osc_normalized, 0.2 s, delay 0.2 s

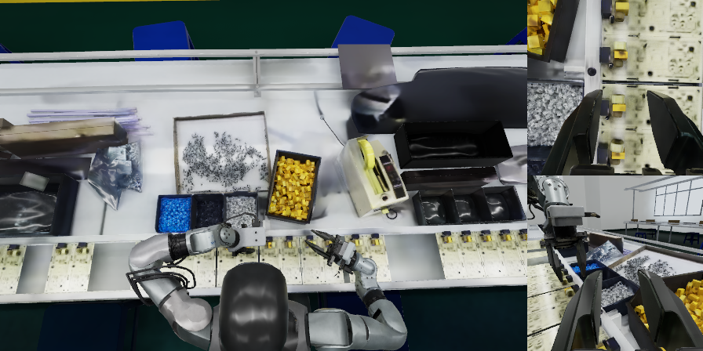R 214 -142 208, 46 87 18, 89 -46 -1, 28. L 203 25 150, 1 -51 -86, -100 -4 1, 36. Camera 78 3 1079, 34 -1 -94, 1 -100 1

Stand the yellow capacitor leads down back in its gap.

done
